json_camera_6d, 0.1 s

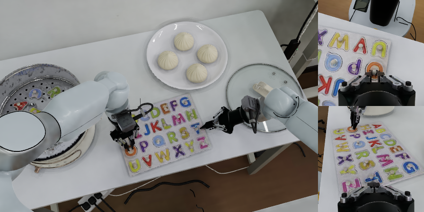R 153 79 1127, -72 30 63, -2 -91 41, 0. L -100 143 1091, 9 63 77, -85 45 -26, 8. Camera 1071, 0 -42 -91
{"right": {"position": [0.153, 0.079, 1.127], "rotation": [-0.697, -0.280, -0.660, -0.024, -0.911, 0.412], "gripper": 0.000}, "left": {"position": [-0.100, 0.143, 1.091], "rotation": [0.511, 0.637, -0.577, -0.855, 0.446, -0.265], "gripper": 0.008}}

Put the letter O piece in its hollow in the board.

{"right": {"position": [0.154, 0.081, 1.129], "rotation": [-0.702, -0.281, -0.654, -0.023, -0.909, 0.415], "gripper": 0.000}, "left": {"position": [-0.100, 0.141, 1.092], "rotation": [0.511, 0.639, -0.576, -0.856, 0.445, -0.265], "gripper": 0.000}}
